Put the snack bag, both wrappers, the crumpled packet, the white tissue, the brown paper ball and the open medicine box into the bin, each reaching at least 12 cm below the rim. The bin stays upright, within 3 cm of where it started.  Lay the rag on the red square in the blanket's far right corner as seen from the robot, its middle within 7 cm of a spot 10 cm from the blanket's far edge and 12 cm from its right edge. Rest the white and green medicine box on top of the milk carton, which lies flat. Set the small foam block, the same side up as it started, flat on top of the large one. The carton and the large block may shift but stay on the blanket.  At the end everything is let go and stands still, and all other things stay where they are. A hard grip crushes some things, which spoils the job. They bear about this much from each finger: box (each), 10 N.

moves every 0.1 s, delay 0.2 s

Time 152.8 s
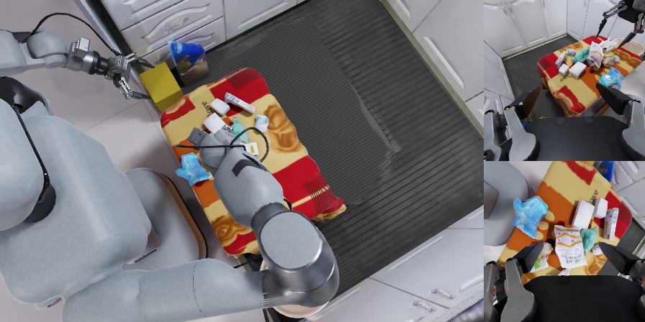C578 R483762320494595529547477585101e525629241 L433746369579561496494501400101e306655331

hold
R502515503
R504529506
R505537506
R506537507
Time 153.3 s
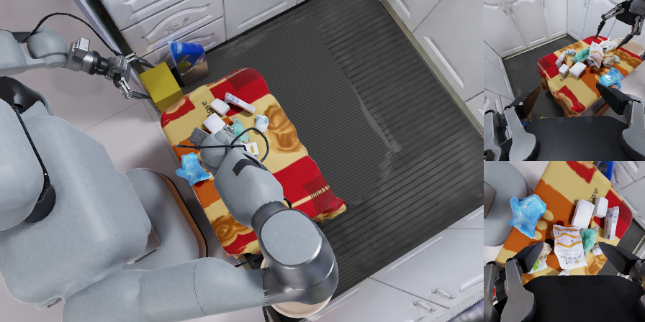C578 R484765321495595530547476585101e525631242 L433746369579561496494501400101e306655331

R505538508
R505537508
R504527506e501527505
R504517504e502521500
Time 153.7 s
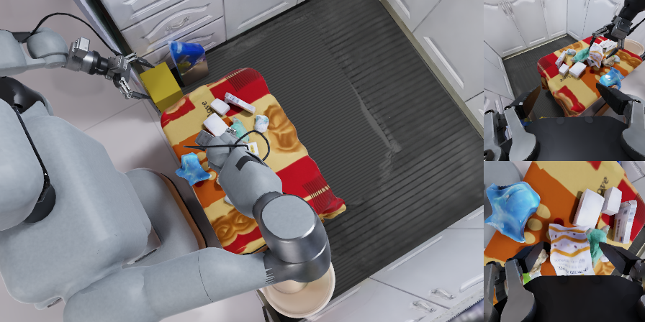C578 R485780324494595529547477585101e526641248 L433746369579561496494501400101e306655331

R501507502499500501492
R501502501499500500492
R501499502500500500484
R500499502501500500484
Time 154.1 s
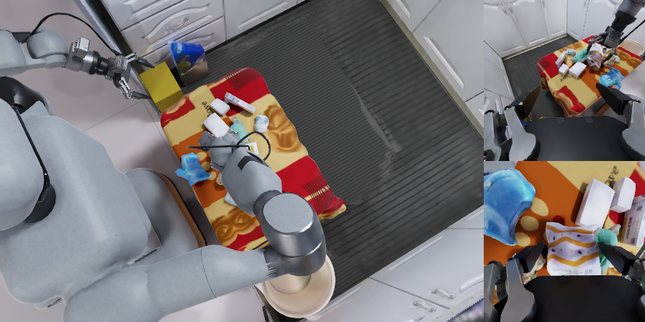C578 R486786324494596528547478585097e526648250 L433746369579561496494501400101e306655331

R500499502501500500484
R500499501500500500484
R500499501500500500484
R500500500500500500484
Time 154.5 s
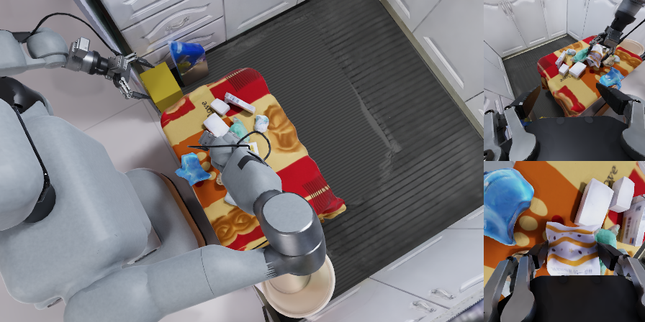C578 R486786325494596529547477585079e526648250 L433746369579561496494501400101e306655331

R500500500500500500492
R500500500500500500492
R500491500500500500492
R500482500
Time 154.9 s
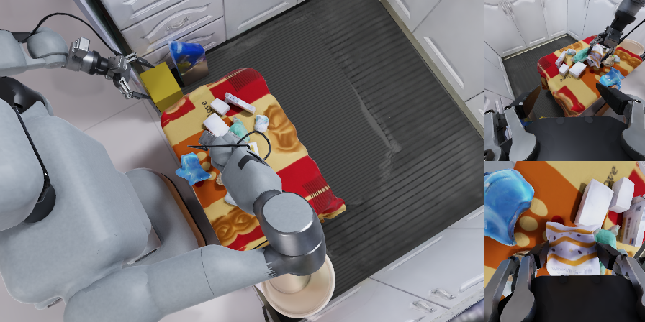C578 R486786325494596529547477585078e526648249 L433746369579562496494501400101e306655331

R500464501
R500451500
R500466502e502482485
R499488501e502498492
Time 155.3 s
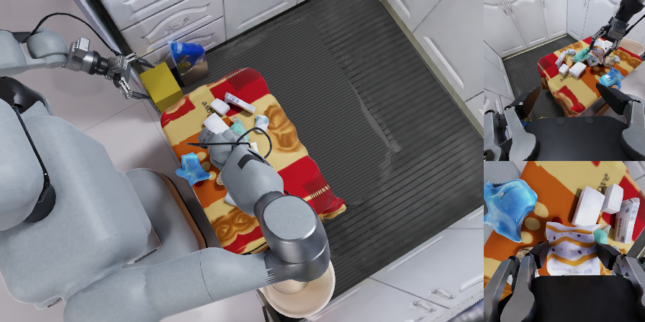C578 R486777325494596528548478585078e526643247 L433746369579562496494501400101e306655331

R497501498
R498500499
hold
hold
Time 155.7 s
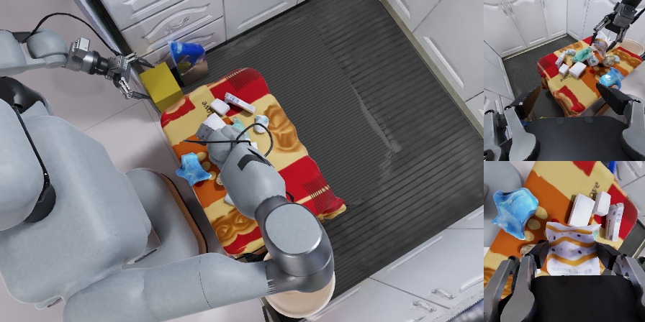C578 R486771325494596529547477585078e526638243 L433746369579562496494501400101e306655331

R507480486497508500490
R515460474494516500490
R521456469495518499490
R522465465495517499490e496466465
R521483464495514500490e495473474
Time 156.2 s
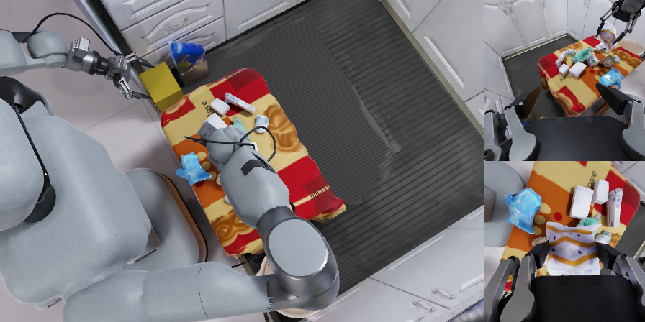C578 R491762318498597523560482578078e527633237 L433746369579562496494501400101e306655331

R522494468496511498490
R521502467496512499490
R519505468496512500490
R521508468496512499490e495487490
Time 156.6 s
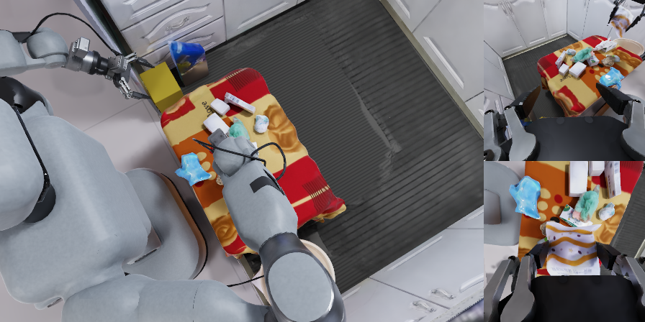C578 R499755304503599517574487565078e526624226 L433746369579562496494501400101e306655331

R520509468496511499490e495488492
R520509468496511499490
R521509468496512499490
R520510468495512500490e497494492
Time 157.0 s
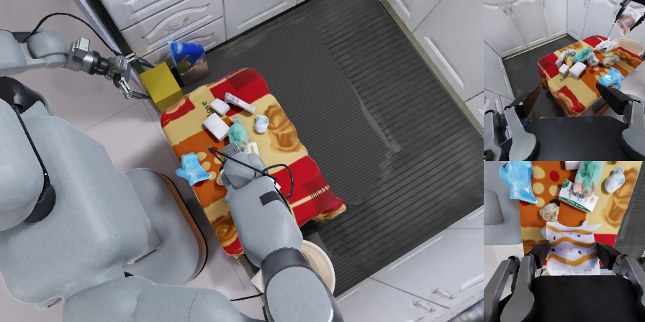C578 R506758292506599511584489553078e524620221 L433746369579561496494501400101e306655331

R519510469495512500490e496491496
R523509469496512499490
R522509469496512499490
R522509468496512499490e497494495
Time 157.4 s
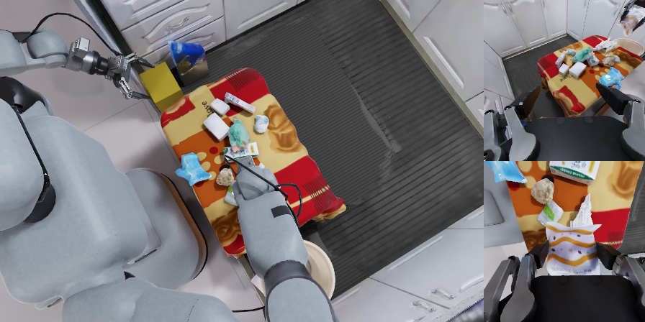C578 R513762279507600503592492538078e524619217 L433746369579561496494501400101e306655331

R521509469496512499490e496491501
R523509468495512499490
R523509469495512499490
R523509469496512499490
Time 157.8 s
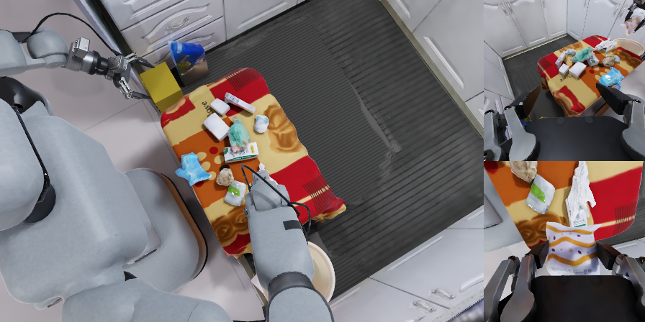C578 R521766267507600497597494523078e523617214 L433746369579562496494501400101e306655331

R521510468496512499490e498494505
R521510467496512499490e498492511
R524509467495511499490
R524509467495512499490
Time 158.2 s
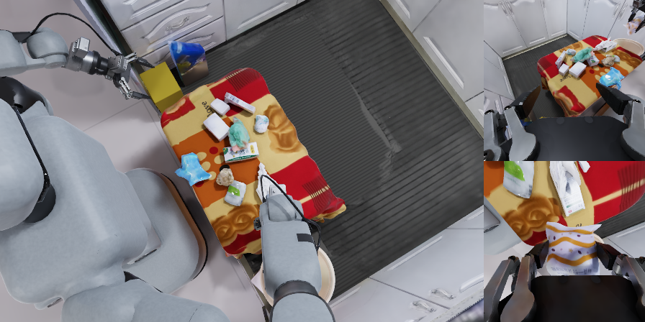C578 R528770255506599490600495506077e523618212 L433746369579562496494501400101e306655331

R523509468496511499490
R522510468497509499490e500498510
R521510468497509499490e500496516
R523510466497505499490
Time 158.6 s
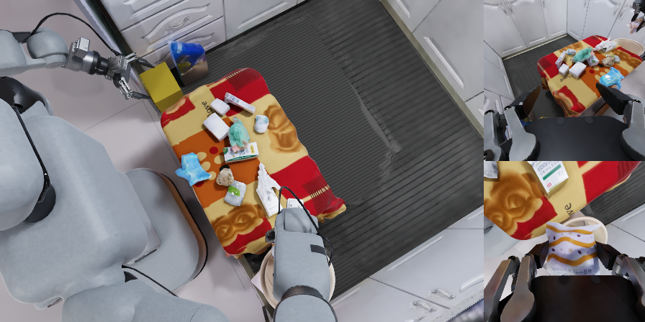C578 R536773242504599484599494491077e523618212 L433746369579562496494501400101e306655331

R522513468
R520515469e503507503
R515522475e506514509
R512529478
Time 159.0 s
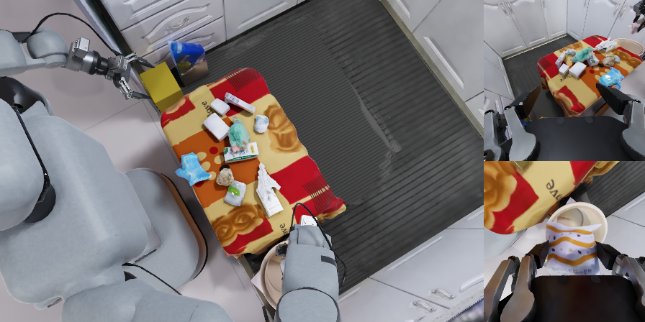C578 R543778231504598482599494485077e524620214 L433746369579562496494501400101e306655331

R508533481
R507534483
R507535486
R506536487
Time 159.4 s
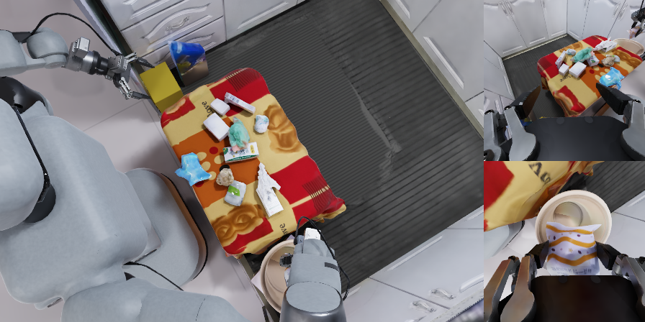C578 R547789223504598481599494485077e527628216 L433746369579562496494501400101e306655331

R506536487
R507536488
R507535488
R506536490501499499490e502535493
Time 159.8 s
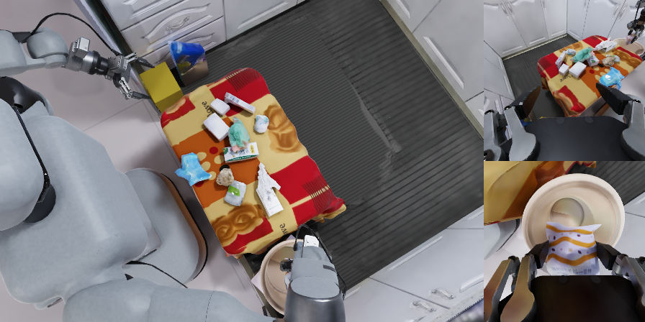C578 R549803218503598481599494485077e530640216 L433746369579562496494501400101e306655331

R504537492e501536490
R503538494502500499490
R504538497503500498490
R504537496504500497490
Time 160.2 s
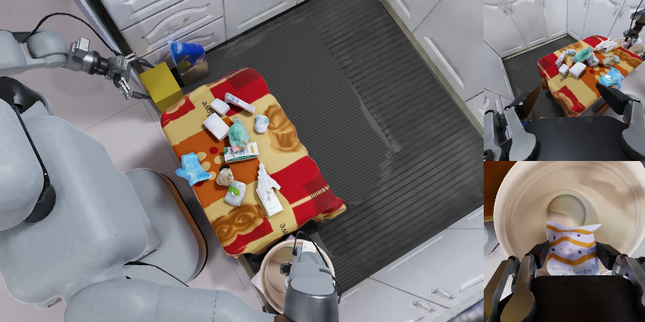C578 R550818215504598482599493486077e531654215 L433746369579562496494501400101e306655331

R503537497504500497490
R502538497504500498490
R503538498503500498490e491539493
R503538499503500498490e489539492
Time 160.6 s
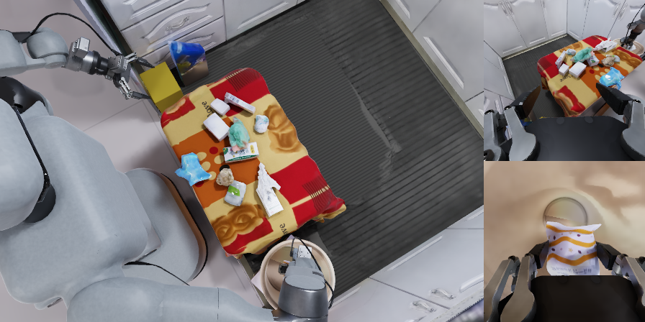C578 R551833214507599488599491485077e529668214 L433746369579562496494501400101e306655331

R503538499504500498490
R503538497504500497490
R503537498504500497490
R502537498504499498490
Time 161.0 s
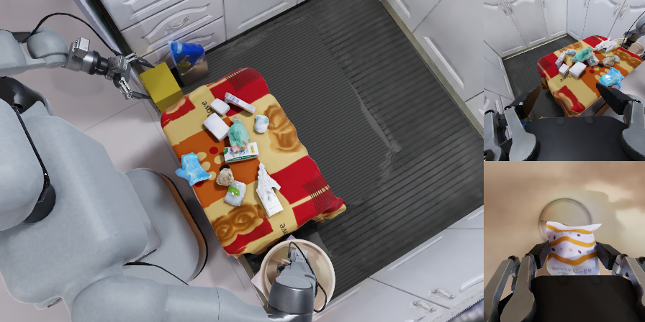C578 R552848214510599494598490485077e525683212 L433746369579562496494501400101e306655331

R503535498503499498490
R504529498502500498490
R504523499502500498490e480530496
R504513499e487518495
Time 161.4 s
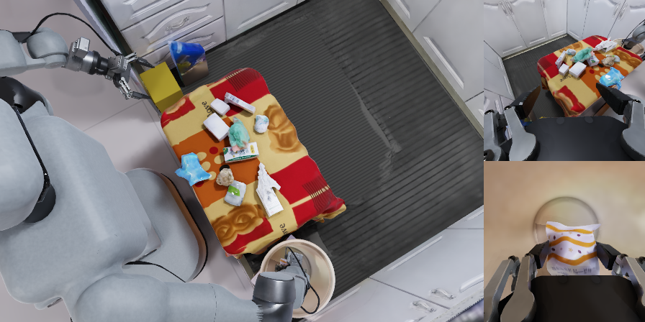C578 R551862213512599499598488485077e518698213 L433746369579562496494501400101e306655331

R503511500502500498490
R503511501
R500512500
R501510500501500500490
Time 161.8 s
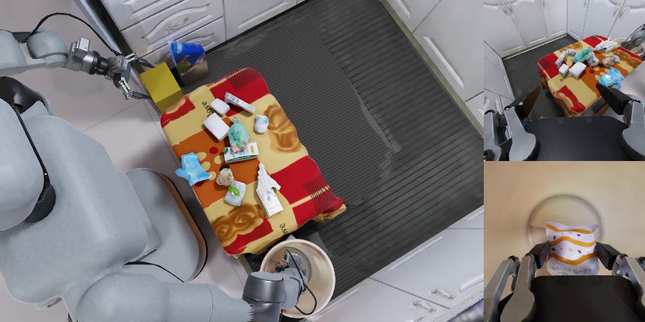C578 R552868213514599501598487485077e512706212 L433746369579562496494501400101e306655331

R501508500
R500500500
R500500500
R501499502
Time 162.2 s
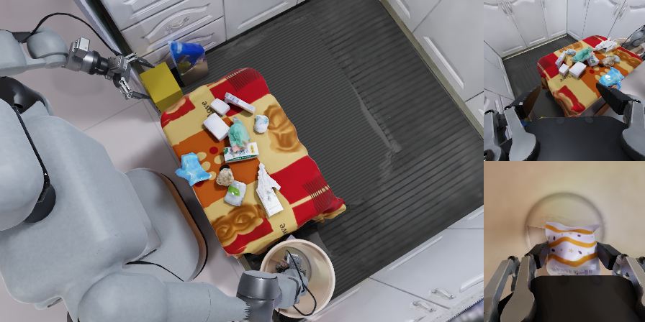C578 R553869212513599502598487484078e510710212 L433746369579562496494501400101e306655331

R499498502
R500497502e503497500
hold
hold
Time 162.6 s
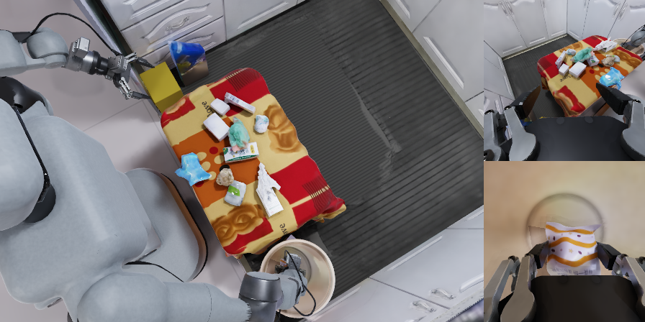C578 R553869213514599503598487485077e511708212 L433746369579562496494501400101e306655331

hold
R502500499500500500523
R501500500500500501523
R501500500500500500518
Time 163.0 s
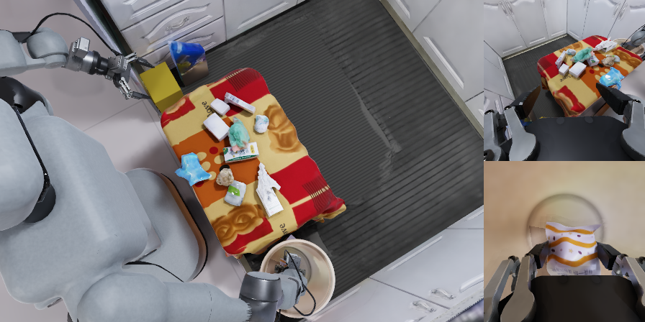C578 R552869213514599502598487485079e511708212 L433746369579562496494501400101e306655331

R500500501500500500506
R498501501
hold
hold
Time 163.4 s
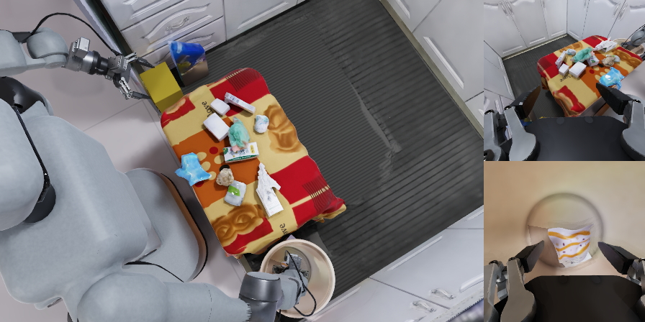C578 R553869212513599502598487485098e511708212 L433746369579562496494501400101e306655331

hold
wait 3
R499475501497500501500
R499450502494501502500
R501435507494501503500
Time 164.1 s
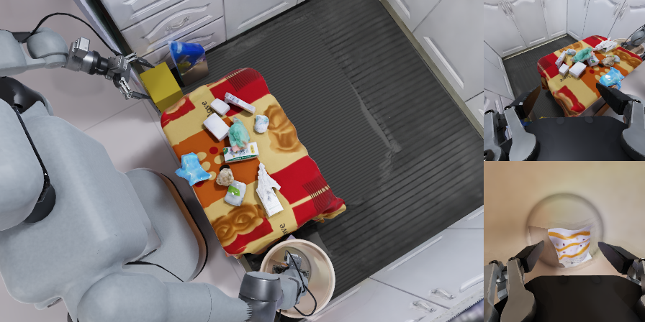C578 R552868212513599501598487485098e512705212 L433746369579562496494501400101e306655331

R495436510495500504500
R492438507495500504500e518439477
R495437506494500504500e511444473
R496437510495501504500
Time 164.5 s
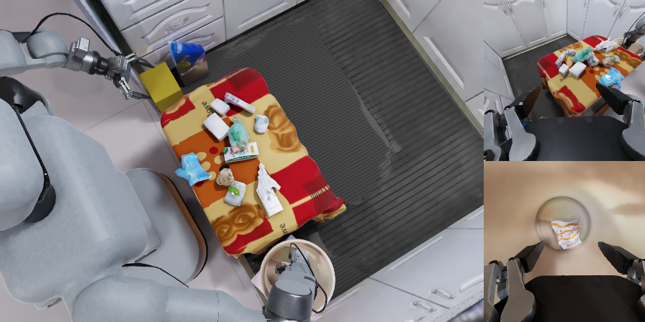C578 R553844212510599491598489486098e525680209 L433746369579562496494501400101e306655331

R497436514495501503500
R496437513498499502500
R494439515501497502500
R492440517502495502500
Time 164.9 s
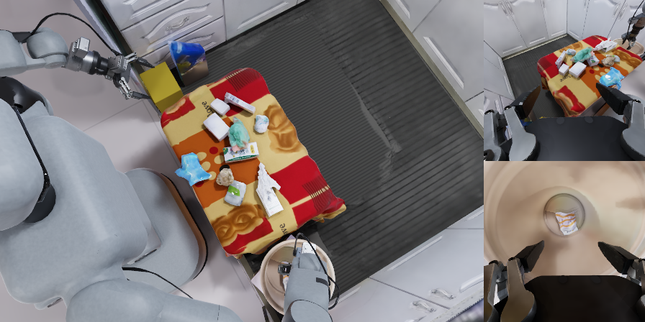C578 R552819214505598482599492485098e528659201 L433746369579562496494501400101e306655331

R492440521504494502500
R490441525505494501500
R490442525505494501500e488450494
R485448534505494501500e490454506
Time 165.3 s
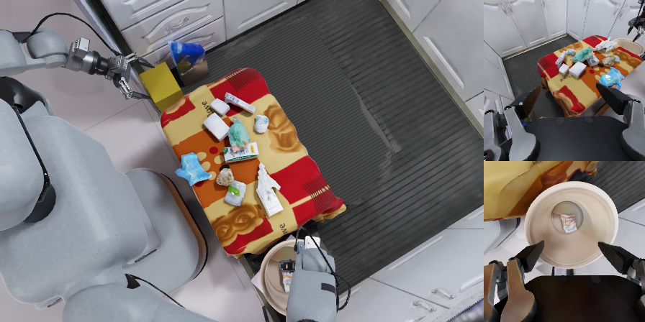C578 R549795221504599485600495492098e526640195 L433746369579562496494501400101e306655331

R485452538504494501500
R483468537503495501500
R485480535503496501500
R485487533503496501500e500482526
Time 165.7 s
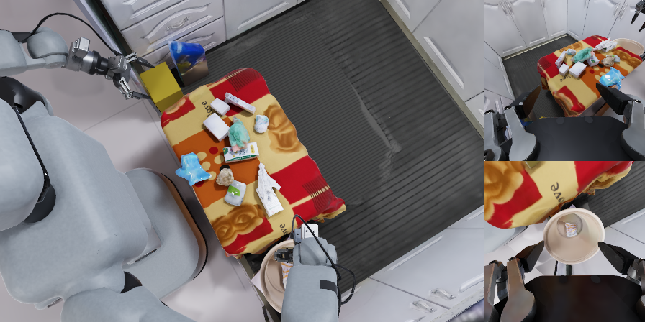C578 R544776234503600491600497499098e522624195 L433746369579562496494501400101e306655331

R485491534503496500500e502483533
R486495532502495500500
R483498532502496501500
R484499535502496501500e502495530
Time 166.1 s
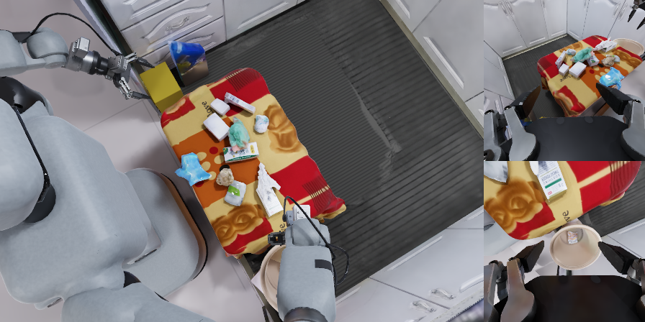C578 R538771247502600495600498504098e522618204 L433746369579562496494501400101e306655331

R484500535503496501500e502493536
R485501534503495500500
R485501532502496501500
R483501535502496501500
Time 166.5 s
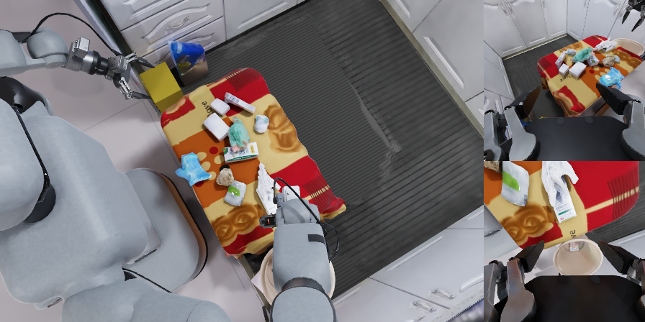C578 R532771261501600499600499509098e523617215 L433746369579562496494501400101e306655331

R485501535502496501500e498496535
R485501535503496501500e496495538
R488500533502496500500
R488500533502497500500
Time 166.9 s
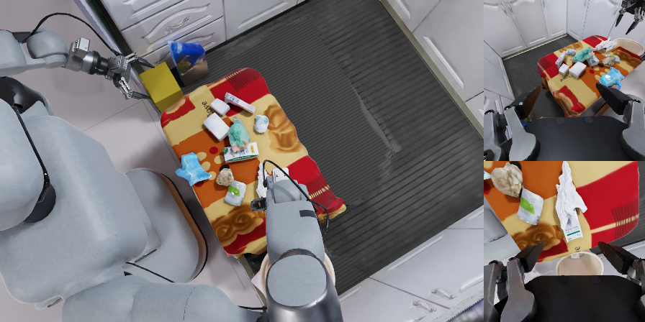C578 R525771275499600502599501514098e523617226 L433746369579562496494501400101e306655331

R486500535503496500500
R486501535503496500500
R485501535503496501500
R485501536503496501500
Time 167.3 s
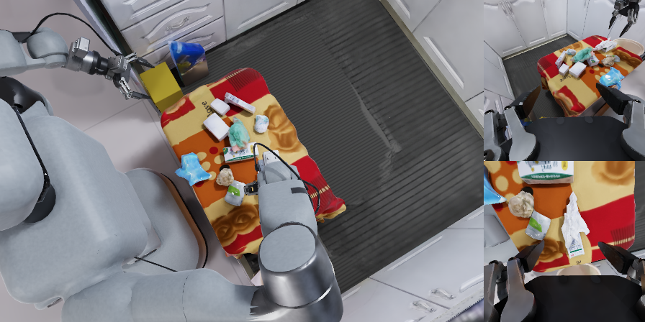C578 R520771288499600505598500519098e522618236 L433746369579562496494501400101e306655331

R486500535502497501500
R486500535502497500500
R486500536503497500500
R485501536503496501500
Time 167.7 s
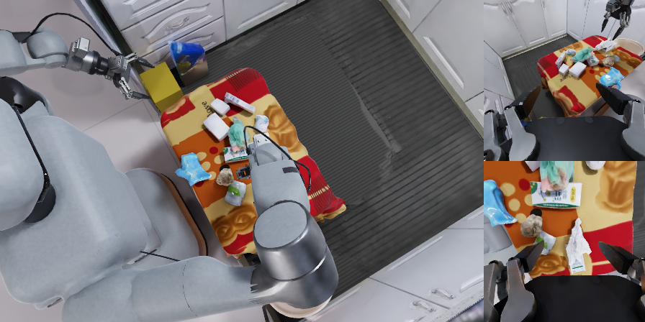C578 R514772302497600508597501524098e521620244 L433746369579562496494501400101e306655331

R486501535503496501500
R487500535503497500500e501515512
R486500535503497501500e502517511
R485500535503497501500
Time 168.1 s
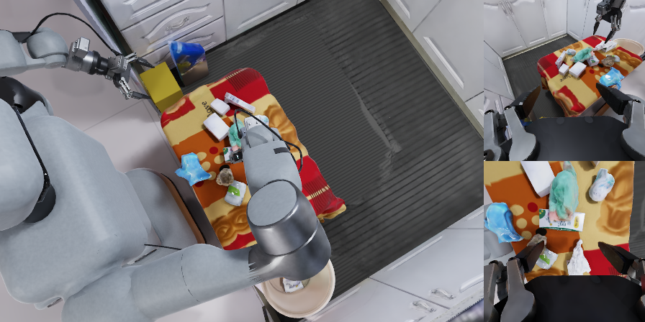C578 R508772315496599511596501529098e520624252 L433746369579562496494501400101e306655331

R492500523
R493500519501498500500
R494500518501498500500
R492500520502498500500e501511505
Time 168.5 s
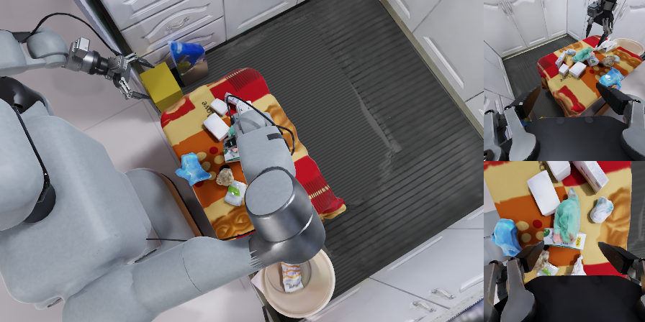C578 R503772326494599514595501532098e519628257 L433746369579562496494501400101e306655331

R495500515e502511502
R495500513501499501500
R497500511
R498500509
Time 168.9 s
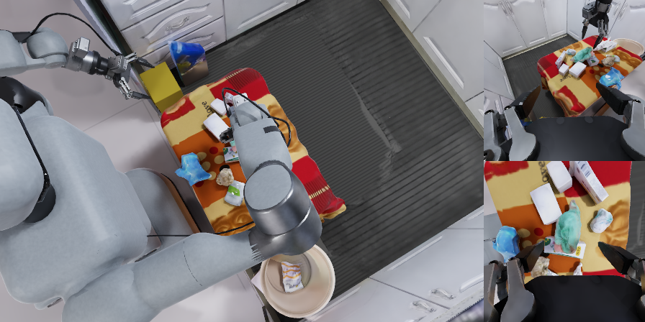C578 R500772333494599515594501534098e519631259 L433746369579562496494501400101e306655331

R498500506501499500500
R498500505
R498500506
R497500507
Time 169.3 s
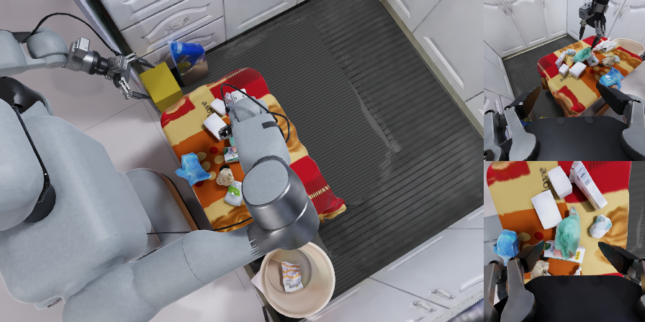C578 R499772336493599516593501536098e518632261 L433746369579562496494501400101e306655331

R498500506
R499500503e502504498
Re503503496
hold
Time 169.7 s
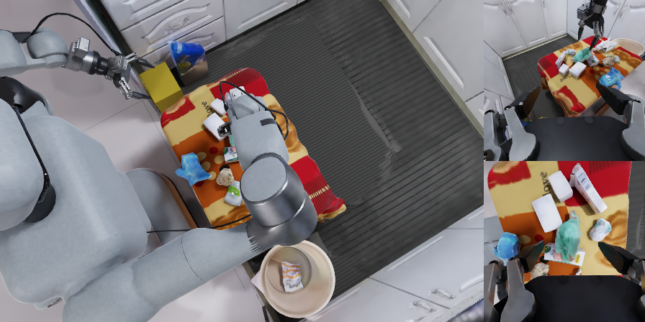C578 R498772338493598516593501536098e518633262 L433746369579562496494501400101e306655331

hold
R502499500
hold
hold
hold
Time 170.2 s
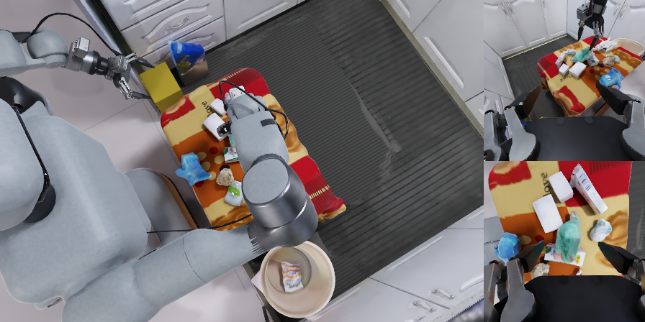C578 R498772338493598516593501536098e518634262 L433746369579562496494501400101e306655331

hold
R500515500501499500500
R499530499
R498540496
R497533498e505532501
R499525499e505528497
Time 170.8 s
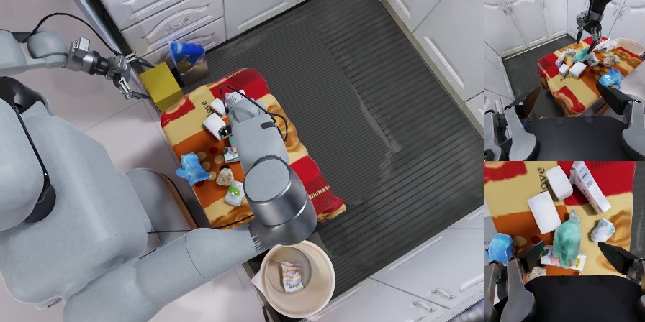C578 R498779338493598517593500537098e519639263 L433746369579562496494501400101e306655331

R498517500
R499514500
R500508501500500500492
R500504500500500500492
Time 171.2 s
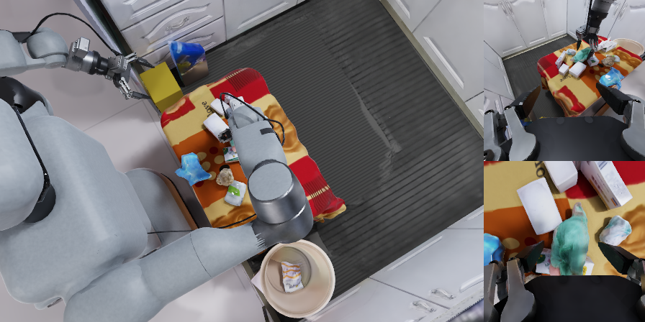C578 R497788338493598517593500537099e520648263 L433746369579562496494501400101e306655331

R500501500500500500484
R500500500500500500484
R500500500500500500484
R500501500500500500484
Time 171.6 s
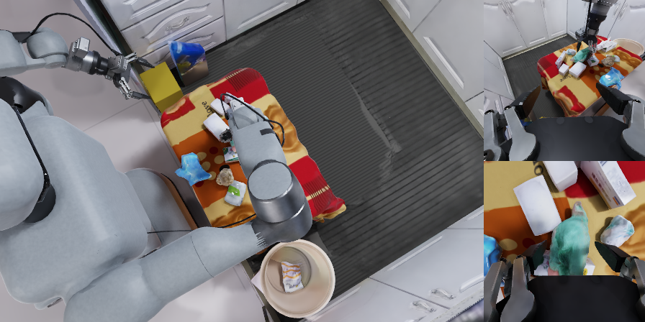C578 R498790338493598517593500537086e520649263 L433746369579562496494501400101e306655331

R500501500500500500484
R500500500500500500484
R500500500500500500484
R499500500500500500484
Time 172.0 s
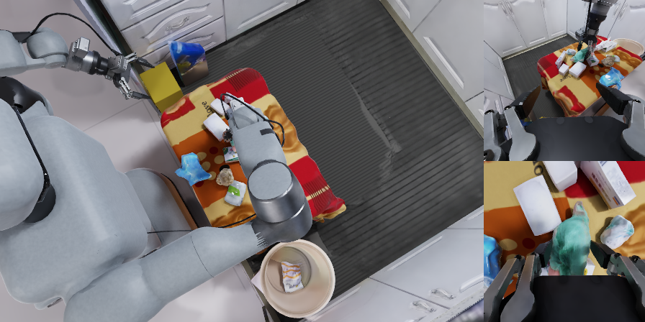C578 R498790338493598517593500537067e520649263 L433746369579562496494501400101e306655331

R499500500500500500484
R500500500500500500484
R500500500500499500492
R500500500500500500492
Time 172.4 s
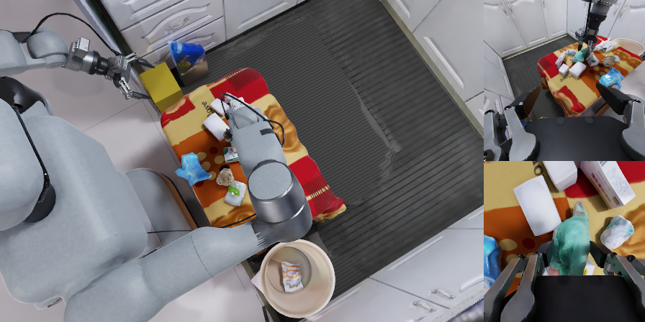C578 R498790338493598517593500536062e520649263 L433746369579562496494501400101e306655331

R500491500500500500492
R500482500
R500466501e505479487
R500455501e505472484
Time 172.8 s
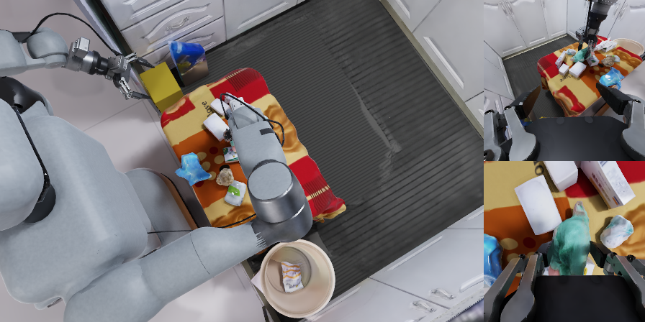C578 R498788337493598517593500537062e520648263 L433746369579562496494501400101e306655331

R499468502
R498487502
R498499498
hold
